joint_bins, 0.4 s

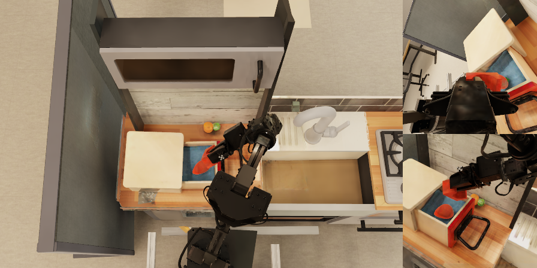R joints -25 20 18 37 104 -89, 238 -10 178, -35 81 -47, 63 -17 -75, 13. Camera 1 -1 1062, 31 3 -95, 2 -100 -2

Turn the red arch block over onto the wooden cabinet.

141 132 154 172 122 164 0
